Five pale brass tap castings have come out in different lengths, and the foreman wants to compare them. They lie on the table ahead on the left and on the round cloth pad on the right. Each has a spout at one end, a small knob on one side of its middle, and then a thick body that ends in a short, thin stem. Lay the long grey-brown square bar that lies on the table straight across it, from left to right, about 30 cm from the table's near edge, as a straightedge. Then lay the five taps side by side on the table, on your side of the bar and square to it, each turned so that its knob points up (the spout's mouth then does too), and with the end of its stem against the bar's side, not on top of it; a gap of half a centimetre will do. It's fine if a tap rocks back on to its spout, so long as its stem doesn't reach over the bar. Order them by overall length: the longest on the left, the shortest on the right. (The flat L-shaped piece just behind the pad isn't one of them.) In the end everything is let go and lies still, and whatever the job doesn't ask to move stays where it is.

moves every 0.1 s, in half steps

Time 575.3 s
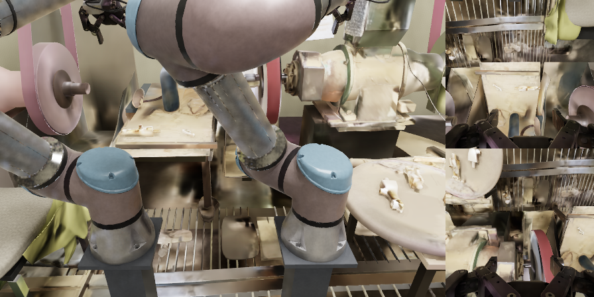C528 R567535490500587549400500499087 L424540486500590544400501499087

R511512494498500500469 L505520507497510505462
R524524489496500501469 L510540512493520507462
R558562473488500500469 L521584526487544517462
R590594458482500499490 L532622539481562526490
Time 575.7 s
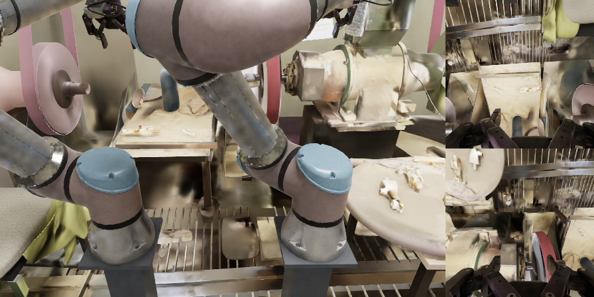C528 R570538488500588548400500499071 L426545488501591542400497507072

R616620445476500501479 L542662551476584533469
R632638436471500499493 L548692560470598536484
R643650430467500500500 L553704563470606534500
R650658424467500500500 L553708563470610532500
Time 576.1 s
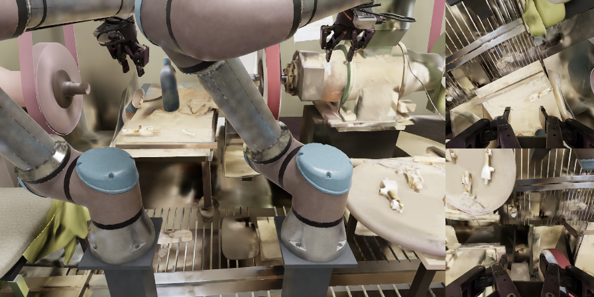C528 R585553482500593538400501499056 L431566495501595531412487545049

R652660424467500500500 L555714563469614528500
R650658424467500500500 L557718564466616527500
R652660424467500500500 L558722566468620523500
R654664423467500500500 L558726566467622519500
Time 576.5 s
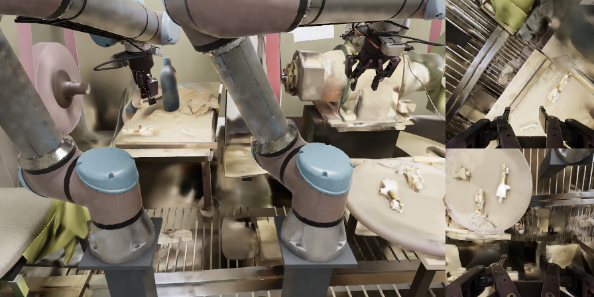C528 R604572473501597524400501499056 L438592503501599517444487582049

R654662423467500500500 L555716563468616514500
R652660424468500502500 L552704559470608512500
R648658425468500502500 L542666547477584508500
R647656427468500502500 L534630538483564505500
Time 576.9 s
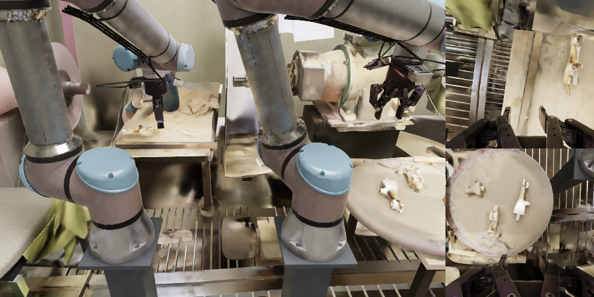C528 R622592464500599511400500499056 L444616510500600504486496599049

R622630438474500501500 L523586526488540502500
R598604451478500500500 L513552516494524501500
R565570465486500501500 L508528509496512501500
R539542478492500500500 L505512505
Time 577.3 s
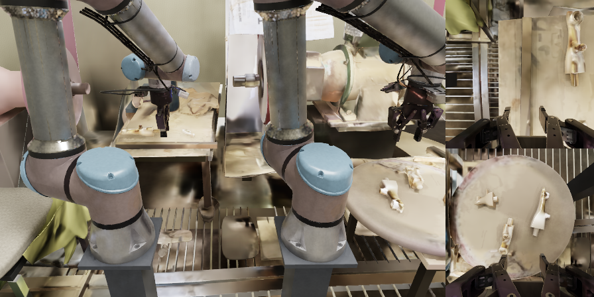C528 R635605458500600502400500499056 L446624512500600500499500600049

R520522488 L503506504
R511512494 L503502504
R506506497
R504504497
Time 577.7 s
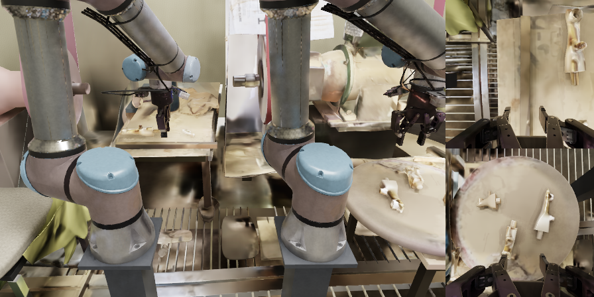C528 R637607457500600500400500499056 L446625513500600500500500600049

R502502500
hold
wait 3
R504498481498514502495 L500508500
R511498461499528504495 L498518500
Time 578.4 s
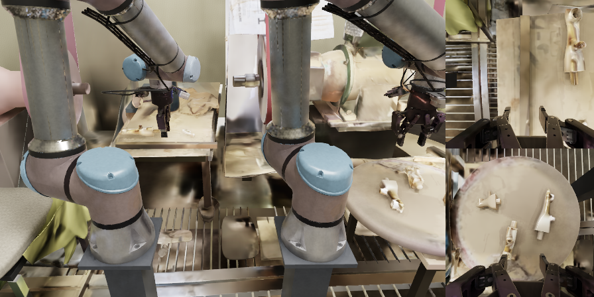C528 R637607456500600500400500500056 L446625513500600500500500600049

R525498410496564509495 L498538500
R539498366494596513490 L496558501
R553500331491624516500 L496562501500498500500
R561502309489642516500 L496560501
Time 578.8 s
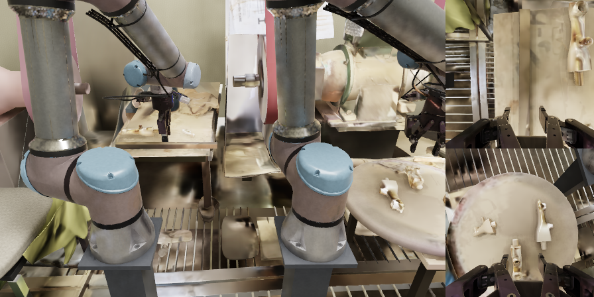C528 R640607445496600499404496528052 L446629513500600500500500600049

R580520336485650517500 L496548499
R595540368483652518504 L496538499
R620568424479650518505 L496530499
R638592467477648517505 L498524498
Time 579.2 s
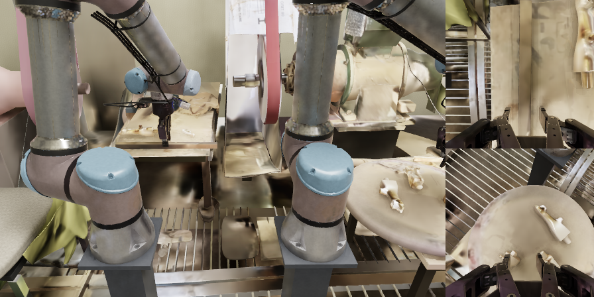C528 R652612426486599498445494584048 L446635513500600500499500600049

R623590495480622514505 L498520498
R605582508482596512500 L498516498
R571558509489562506500 L498510498500500500460
R543536510493536505500 L498506498500500500460
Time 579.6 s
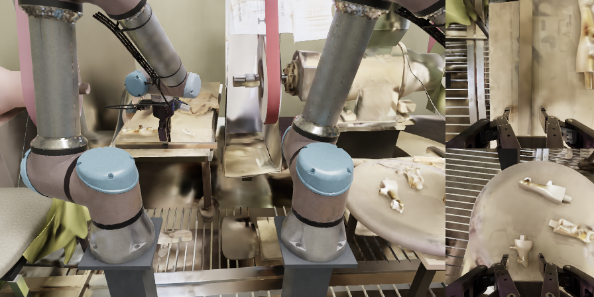C528 R665621426480598498486499599052 L446636513500600500499500600049

R523520506496518503500 L498502498500500500460
R511510504498508500500
R507504503 L498500498500500500460
R502502502 L498500498500500500473
